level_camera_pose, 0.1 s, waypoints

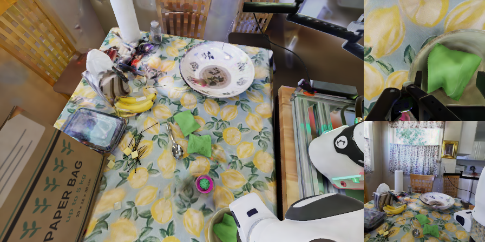R 165 572 -62, 2 100 1, -37 2 -93, 74. Camera 638, 0 89 45, 100 -1 0
R541643234502600501463502407074

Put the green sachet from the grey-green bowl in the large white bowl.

R539649234500600500466501406074
